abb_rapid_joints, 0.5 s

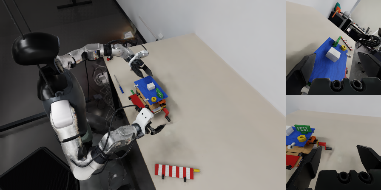R joints 0 -46 -18 -32 56 49 -1, 331 -216 163, 93 22 -29, 23 -97 2, 67. L joints -76 44 -74 48 -92 27 -57, 398 40 172, 28 -92 -26, -77 -38 51, 82. Camera 117 -545 792, 26 58 -77, 92 -40 0
T_ROB_R: MoveAbsJ [-0.2,-46.5,-18.3,-31.8,56.4,49.4,-0.6], vmax, fine, tool0;
T_ROB_R: g_MoveTo 66.9;
T_ROB_L: MoveAbsJ [-75.7,44.3,-73.8,48.4,-92.3,27.4,-57.3], vmax, fine, tool0;
T_ROB_L: g_MoveTo 81.9;

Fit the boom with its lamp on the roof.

T_ROB_R: g_MoveTo 68.1;
T_ROB_L: MoveAbsJ [-73.9,50.7,-71.7,37.8,-95.5,26.0,-39.9], vmax, fine, tool0;
T_ROB_L: g_MoveTo 63.6;
